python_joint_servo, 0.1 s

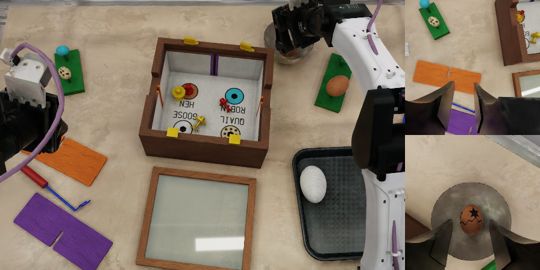R joints 7 140 123 -33 -15 -18, 593 -210 62, 57 32 -76, 48 -87 0, 58. L joints -2 62 54 -33 10 9, 309 270 202, 74 -20 -64, -27 -96 -1, 30. Camera 0 2 855, 40 0 -92, -1 -100 0
right.servo_j([0.114, 2.449, 2.141, -0.579, -0.260, -0.313])
right.gripper.move(0.058)
left.servo_j([-0.035, 1.083, 0.949, -0.569, 0.182, 0.163])
left.gripper.move(0.030)

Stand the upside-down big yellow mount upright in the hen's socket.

right.servo_j([0.115, 2.440, 2.303, -0.732, -0.260, -0.312])
right.gripper.move(0.057)
